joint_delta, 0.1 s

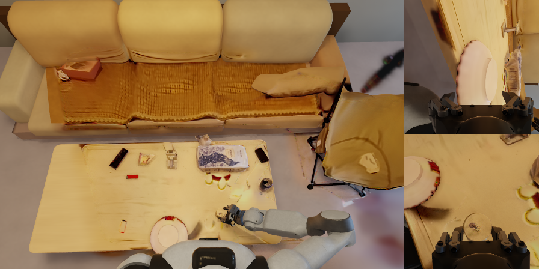R joints -10 35 -82 109 54 -21 9, 283 -90 149, 24 44 -86, 89 -46 1, 50. L joints 92 -49 32 -55 -132 -13 68, 52 263 56, 82 -40 -41, 37 -19 91, 88. Camera 66 31 1598, 44 -1 -90, 1 -100 1

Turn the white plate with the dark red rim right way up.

R500500500500500500500490 L493486499525499508508501
